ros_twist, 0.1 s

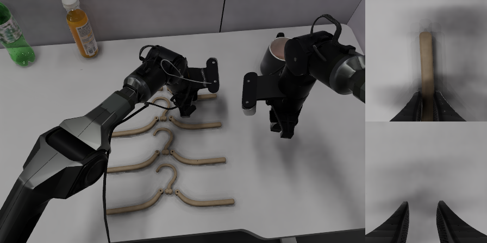R 327 -243 113, -1 0 -100, 98 -20 -1, 26. L 468 -73 15, 25 -27 -93, -96 3 -27, 11. Camera 6 -18 714, 49 -4 -87, -7 -100 0

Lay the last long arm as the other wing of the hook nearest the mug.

right_twist: {linear: {x: 0.000, y: 0.000, z: 0.000}, angular: {x: 0.00, y: 0.00, z: 0.00}}
right_gripper: {position: 0.026}
left_twist: {linear: {x: 0.004, y: 0.000, z: 0.000}, angular: {x: 0.00, y: 0.00, z: 0.00}}
left_gripper: {position: 0.000}
